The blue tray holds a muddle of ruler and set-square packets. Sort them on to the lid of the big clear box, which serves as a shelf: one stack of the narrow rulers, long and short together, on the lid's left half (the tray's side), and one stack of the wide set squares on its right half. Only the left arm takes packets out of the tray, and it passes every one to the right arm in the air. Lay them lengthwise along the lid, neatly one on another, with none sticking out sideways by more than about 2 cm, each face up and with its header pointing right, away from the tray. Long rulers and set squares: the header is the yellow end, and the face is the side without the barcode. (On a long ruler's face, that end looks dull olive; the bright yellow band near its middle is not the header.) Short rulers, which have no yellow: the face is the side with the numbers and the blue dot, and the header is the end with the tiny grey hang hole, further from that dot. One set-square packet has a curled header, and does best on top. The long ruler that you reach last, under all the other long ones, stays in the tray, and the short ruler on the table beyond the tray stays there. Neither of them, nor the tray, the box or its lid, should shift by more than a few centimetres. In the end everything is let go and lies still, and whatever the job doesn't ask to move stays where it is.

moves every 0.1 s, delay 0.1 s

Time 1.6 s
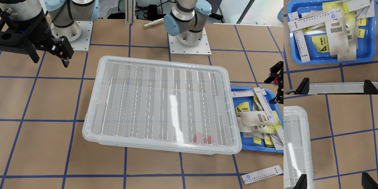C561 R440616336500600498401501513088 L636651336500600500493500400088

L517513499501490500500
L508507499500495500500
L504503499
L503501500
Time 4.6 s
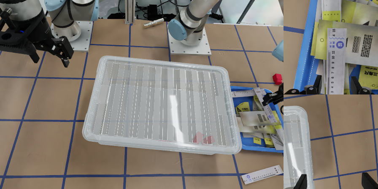C561 R440616336500600498401501513088 L667691348502600501401502485051

hold
L500502500
L500503501
L501508501500500499500
L501512502
L501515502
L501517502
L501515501
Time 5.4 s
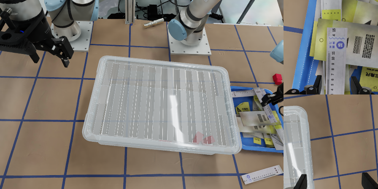C561 R440616336500600498401501513088 L667694348502600501401503484051

L501513501
L501509500
L500506500
L500503500501500499472
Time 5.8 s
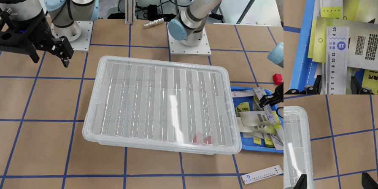C561 R440616336500600498401501513088 L668697348503600501401503484051

L500502500501500499472
L500501500500500499472
hold
L500500500500500500484
